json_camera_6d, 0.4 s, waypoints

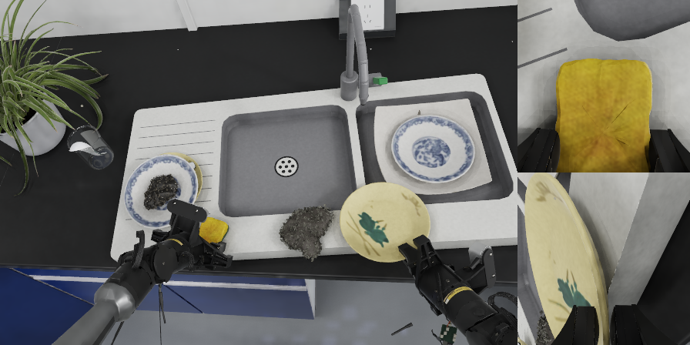R 271 150 773, -25 -36 90, 38 82 43, 5. L -106 140 861, 31 -2 95, 91 28 -29, 45. Camera 855, -16 -48 -86
{"right": {"position": [0.271, 0.150, 0.773], "rotation": [0.893, -0.445, 0.070, 0.375, 0.821, 0.430], "gripper": 0.005}, "left": {"position": [-0.106, 0.140, 0.861], "rotation": [0.258, -0.961, -0.103, 0.914, 0.277, -0.295], "gripper": 0.045}}

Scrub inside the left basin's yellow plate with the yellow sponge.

{"right": {"position": [0.214, 0.107, 0.741], "rotation": [0.843, -0.525, 0.114, 0.425, 0.782, 0.456], "gripper": 0.000}, "left": {"position": [-0.104, 0.076, 0.769], "rotation": [0.459, -0.869, -0.186, 0.770, 0.493, -0.405], "gripper": 0.041}}
